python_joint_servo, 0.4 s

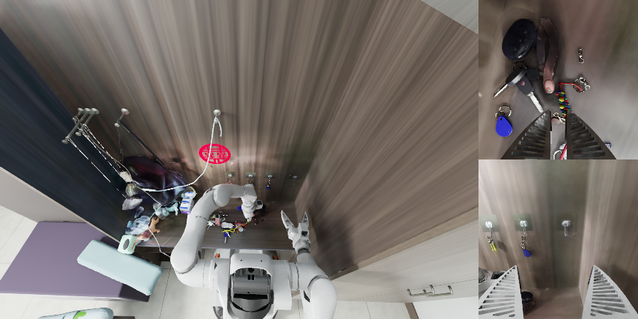R joints -143 5 8 -167 6 -24 6, 360 -258 340, 94 0 -34, -1 -100 -3, 119. L joints -21 -8 142 -65 -104 44 -10, 450 -5 28, -1 0 -100, -95 -33 1, 24. Camera -121 28 1446, 62 2 -79, 3 -100 -1
right.servo_j([-2.495, 0.083, 0.138, -2.918, 0.099, -0.417, 0.111])
right.gripper.move(0.119)
left.servo_j([-0.361, -0.136, 2.472, -1.136, -1.823, 0.773, -0.182])
left.gripper.move(0.024)

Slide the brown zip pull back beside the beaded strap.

left.servo_j([-0.343, -0.143, 2.453, -1.111, -1.627, 0.759, -0.311])
left.gripper.move(0.023)
